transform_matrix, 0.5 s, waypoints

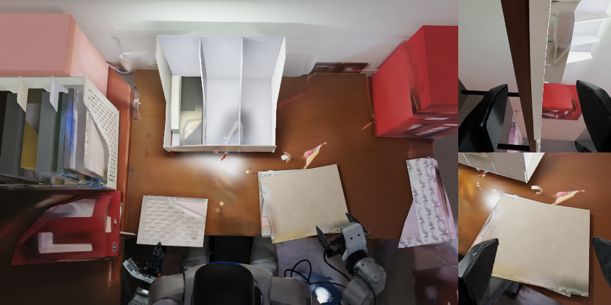R 161 -278 183, 74 33 -59, 38 -92 -4, 82. L 85 204 9, 96 -28 -7, 7 -2 100, 57. Camera 159 -3 1176, 19 0 -98, 1 -100 0
right matrix: 0.560 0.380 0.737 0.161 0.196 -0.924 0.328 -0.278 0.805 -0.039 -0.591 0.183; gripper: 0.082
left matrix: 0.282 0.068 0.957 0.085 0.959 -0.017 -0.281 0.204 -0.003 0.998 -0.070 0.009; gripper: 0.057

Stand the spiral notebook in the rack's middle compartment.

left matrix: 0.287 0.062 0.956 0.098 0.958 -0.010 -0.287 0.203 -0.008 0.998 -0.062 0.008
